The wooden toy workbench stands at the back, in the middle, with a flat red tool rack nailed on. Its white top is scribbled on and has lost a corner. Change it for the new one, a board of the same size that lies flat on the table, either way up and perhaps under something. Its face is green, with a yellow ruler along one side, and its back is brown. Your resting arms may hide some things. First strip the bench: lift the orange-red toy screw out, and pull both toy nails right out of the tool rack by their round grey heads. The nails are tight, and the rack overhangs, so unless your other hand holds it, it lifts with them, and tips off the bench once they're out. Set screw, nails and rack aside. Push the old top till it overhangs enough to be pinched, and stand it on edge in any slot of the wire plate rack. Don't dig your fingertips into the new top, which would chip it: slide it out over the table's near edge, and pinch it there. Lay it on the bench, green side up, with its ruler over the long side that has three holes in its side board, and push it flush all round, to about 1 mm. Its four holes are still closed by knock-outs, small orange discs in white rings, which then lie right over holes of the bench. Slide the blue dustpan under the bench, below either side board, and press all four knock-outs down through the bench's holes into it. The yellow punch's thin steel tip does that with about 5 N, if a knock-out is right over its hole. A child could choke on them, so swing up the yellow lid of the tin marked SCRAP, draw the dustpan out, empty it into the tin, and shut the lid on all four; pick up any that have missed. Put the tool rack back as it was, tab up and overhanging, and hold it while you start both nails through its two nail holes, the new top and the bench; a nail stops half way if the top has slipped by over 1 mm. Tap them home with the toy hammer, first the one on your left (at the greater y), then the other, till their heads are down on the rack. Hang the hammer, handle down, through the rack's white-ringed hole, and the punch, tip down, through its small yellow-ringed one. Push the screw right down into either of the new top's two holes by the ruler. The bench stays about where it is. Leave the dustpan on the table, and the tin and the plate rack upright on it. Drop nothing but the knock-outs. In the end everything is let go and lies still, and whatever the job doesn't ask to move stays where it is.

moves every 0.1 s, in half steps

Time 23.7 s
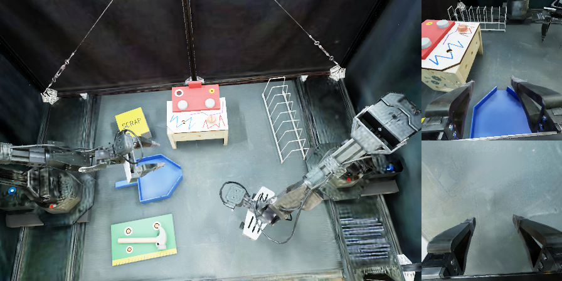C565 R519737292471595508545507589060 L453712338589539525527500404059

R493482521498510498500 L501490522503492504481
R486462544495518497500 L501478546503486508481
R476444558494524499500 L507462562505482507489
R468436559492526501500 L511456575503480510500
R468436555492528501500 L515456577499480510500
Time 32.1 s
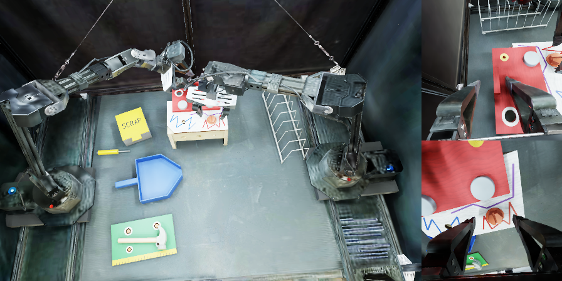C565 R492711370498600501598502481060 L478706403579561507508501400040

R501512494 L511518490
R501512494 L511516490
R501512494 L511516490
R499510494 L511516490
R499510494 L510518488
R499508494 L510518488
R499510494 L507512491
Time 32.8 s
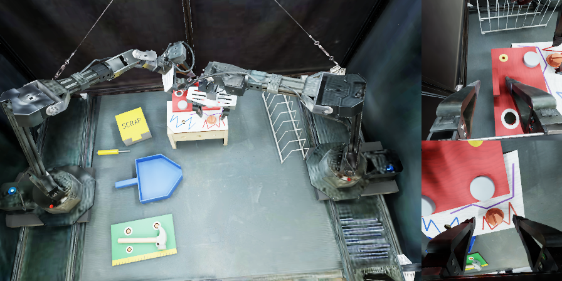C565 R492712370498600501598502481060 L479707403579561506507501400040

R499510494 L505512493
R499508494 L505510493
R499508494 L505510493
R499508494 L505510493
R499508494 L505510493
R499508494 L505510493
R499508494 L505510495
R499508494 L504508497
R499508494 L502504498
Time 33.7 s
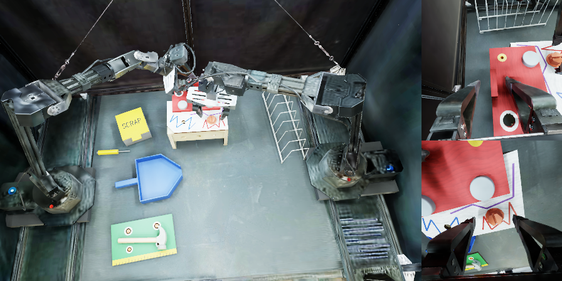C565 R492712370498600501598502481060 L479708402578562505506500400040

R499508494
R499508494
R499510494
R499508494
R499510494
R499508494
R499508494
R499508494
R499510492
R499512490
R499512492
R501512492
R501510492
R499510492
R501510494
R501510494
R501510494
R501510494
R501510494
R499510494
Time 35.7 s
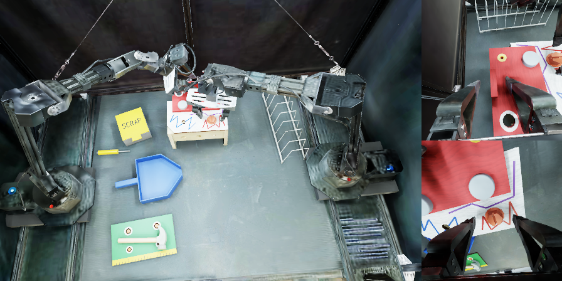C565 R492713369499600501598501482060 L480708402578562505506501400040

R499504496
hold
hold
hold
R500502498500500498460 L498500502500500500460
R500502498500500498460 L498500502500500500460
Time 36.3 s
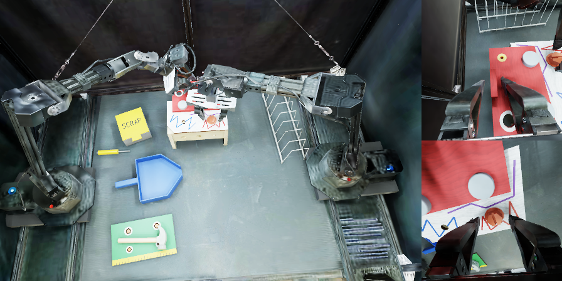C565 R492713369499600501598501482046 L480708402578562505506501400026

R500502500500500500460 L500500500500500500475
R498498500500500500474 L502500500500500500491
R498500500500500500476 L500500500500500500491
R498498500500500500476 L500500500500500500491
R498498500500500500476
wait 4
R498482500
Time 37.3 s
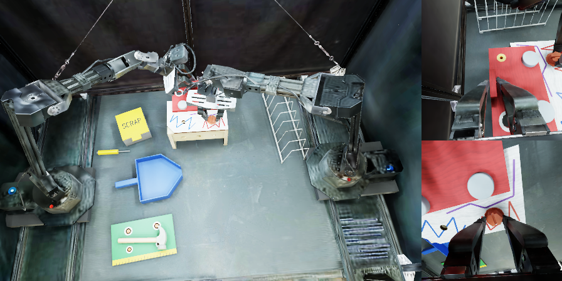C565 R492713369500600500598500482025 L480708402578562505506501400010

R498464500
R496450501
R498442502
R504442499
R510442497501502504490
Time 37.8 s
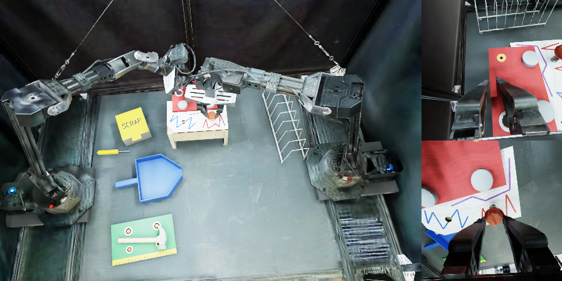C565 R492706369502600500598498483025 L480708402578562505506501400010

R534444487501508506490
R558446482501512506490
R575464489501516504490
R585482500500516502490
R576490507500516502490
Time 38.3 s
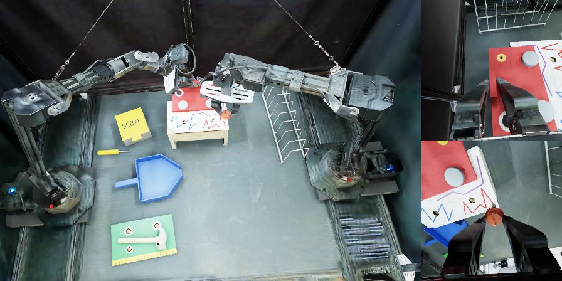C565 R503699365501600500597499476025 L480708402578562505506501400010

R576500523500518502490
R579510529498518502490
R578514533498518502490
R574522538500516502490
R570532540500514500490
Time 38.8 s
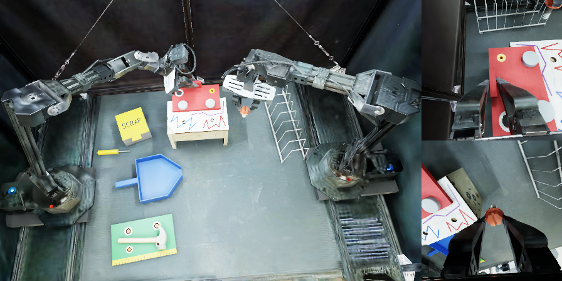C565 R520702371500600500593500463025 L480708402578562505506501400010

R571536542500514500490
R555528532500510500490
R544536536500508500490
R538548541
R543560548498504500490
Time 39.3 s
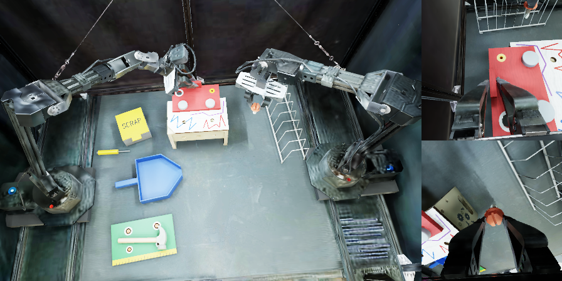C565 R530710379499600500591501458025 L480708402578562505506501400010

R536550539
R519556536
R505568536
R500578540
R503560532
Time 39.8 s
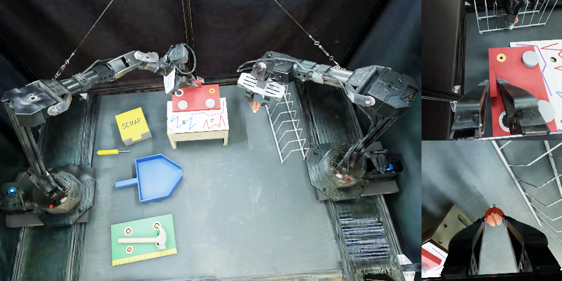C565 R531722387499600500590501457025 L480708402578562505506501400010

R503556520
R502556512
R503556510
R507540505
R508534503
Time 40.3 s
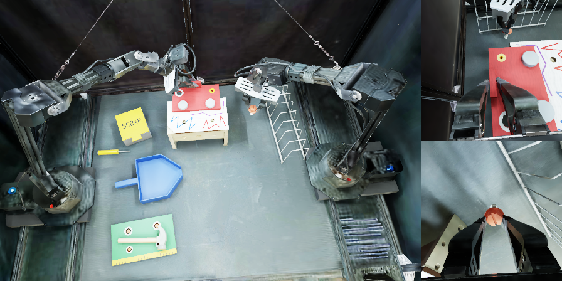C565 R530731389499600500590501457025 L480708402578562505506501400010

R510532501
R510532501
R510528503
R510526501
R512524500
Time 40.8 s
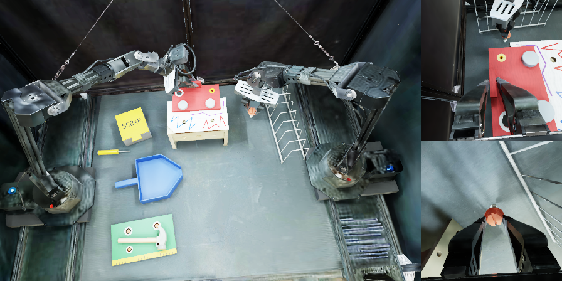C565 R530735390499600500590501457025 L480708402578562505506501400010

R512522500
R512522500
R512520500
R512516500
R510510501
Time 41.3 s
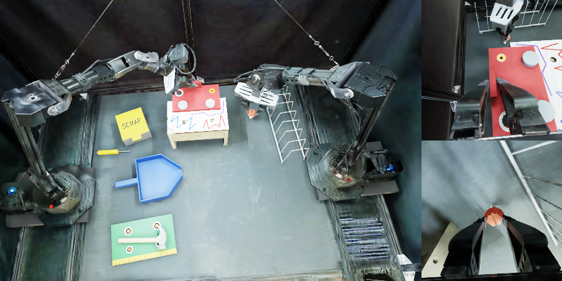C565 R530738390499600500590501457025 L480708402578562505506501400010

R510508501
R512508500
R512508500
R512508500
R512508500
R512508500
R508506501
R504502499
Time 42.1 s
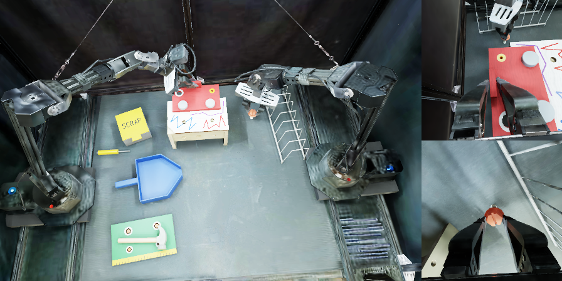C565 R531739390499600500590500457025 L480708402578562505506501400010

R504502499
R504502499500502498531
R504502499500502498531
R504502499500500498525
R502502500500502500507
hold
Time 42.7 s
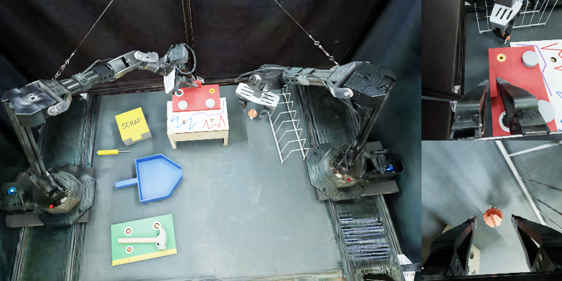C565 R531739390500600499590500457055 L480708402578562505506501400010

hold
hold
hold
hold
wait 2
R500470500
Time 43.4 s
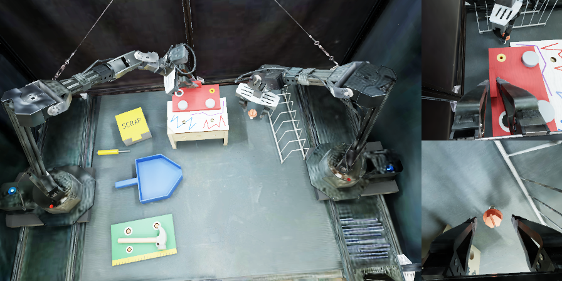C565 R532739389500600499590499456055 L480708402578562505506501400010

R500442500
R496406503503506504500
R491384505503512506500
R486372504501524508500
R484368500499534510500
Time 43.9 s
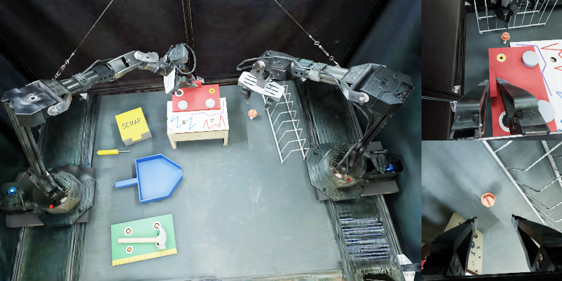C565 R532721388500600497584498446055 L480708402578562505506501400010

R476386499499538510500
R471408498499540510500
R463434495499540510500
R455446494500540512500
R444460492500538512500
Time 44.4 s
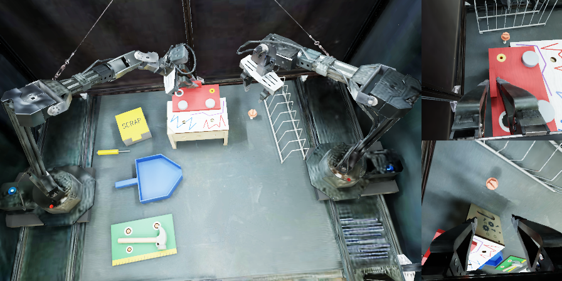C565 R527707388494600496560500420055 L480708402578562505506501400010

R438470489499536510500
R430478488497536510500
R421486487497536508500
R413482488499534508500
R407476485499532508500
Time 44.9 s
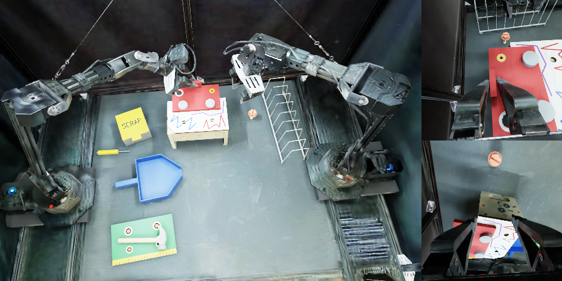C565 R513704386488599497531500405055 L480708402578562505506501400010

R425476486499522508500
R430470490499518508500
R430466490499518506500
R430466488499516506500
R450474487501506504500
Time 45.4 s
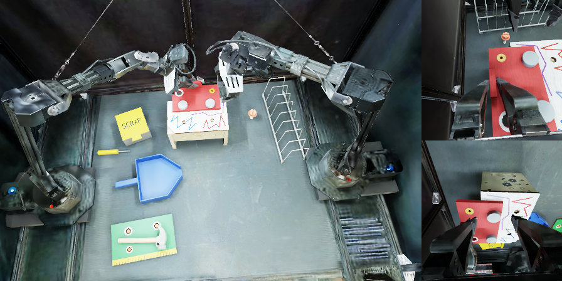C565 R500700385485599497514499401055 L480708402578562505506501400010

R458476490501504504500
R461474494503504504500
R460474492503504504500
R464476491503502504500
R470478490501502504500
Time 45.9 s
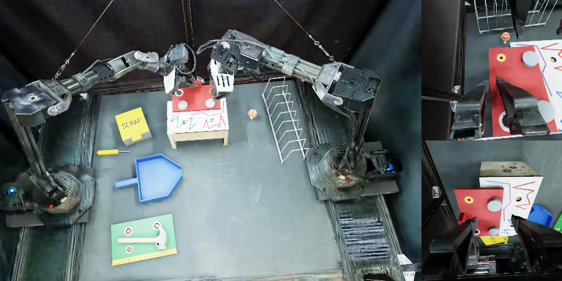C565 R493698384484599498509499400055 L480708402578562505506501400010

R477480491
R482488490
R482494490
R482498490
R482500490
